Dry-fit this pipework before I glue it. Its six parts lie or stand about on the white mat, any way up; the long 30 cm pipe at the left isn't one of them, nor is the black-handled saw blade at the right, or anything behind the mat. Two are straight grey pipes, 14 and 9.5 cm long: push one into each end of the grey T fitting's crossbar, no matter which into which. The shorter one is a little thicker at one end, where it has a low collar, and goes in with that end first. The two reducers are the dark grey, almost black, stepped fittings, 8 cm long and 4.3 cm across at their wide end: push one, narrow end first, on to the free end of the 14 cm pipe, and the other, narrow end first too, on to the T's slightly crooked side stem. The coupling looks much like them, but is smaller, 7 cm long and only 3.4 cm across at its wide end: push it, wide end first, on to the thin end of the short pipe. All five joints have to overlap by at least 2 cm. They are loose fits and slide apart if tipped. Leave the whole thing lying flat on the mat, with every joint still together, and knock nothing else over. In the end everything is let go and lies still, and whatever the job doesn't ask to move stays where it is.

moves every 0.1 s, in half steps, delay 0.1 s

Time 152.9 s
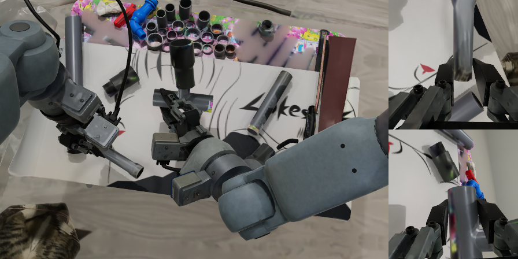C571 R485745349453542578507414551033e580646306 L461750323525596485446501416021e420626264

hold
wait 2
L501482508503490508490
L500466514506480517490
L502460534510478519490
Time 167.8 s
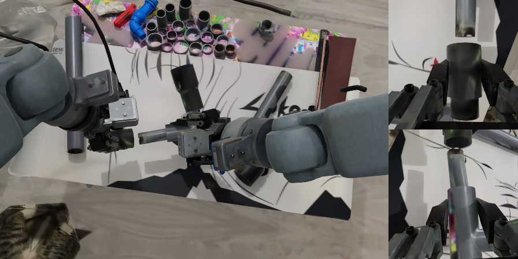C571 R491746332439572533489451586033e596623297 L470746328529595505517500401031e408630255

hold
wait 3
L508500503
L516500504500502500490
L518500504
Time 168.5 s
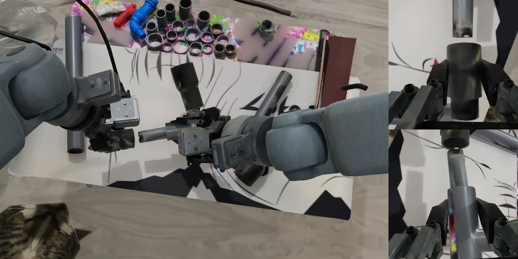C571 R491746332439572533489451586033e596623297 L471746328529596505516500401031e409630256

L516500504
L514500504
L510504503
L506508503
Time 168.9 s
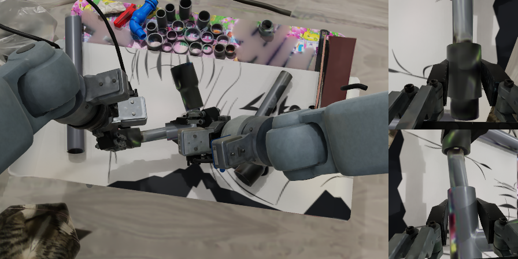C571 R491746332439572533489451586033e596623297 L473747329529596505516500401031e410630257

L504512500500500496490
L506512501
L504510500501500490490e493510495
L504506500502500484490
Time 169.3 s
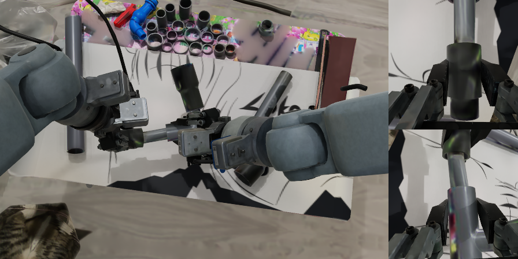C571 R491746332439572533489451587033e596623297 L474748329531595505515501401031e409632257

L498506500502498482490
L500506500502498482490
L506504501502498480490
L508502501502498480490
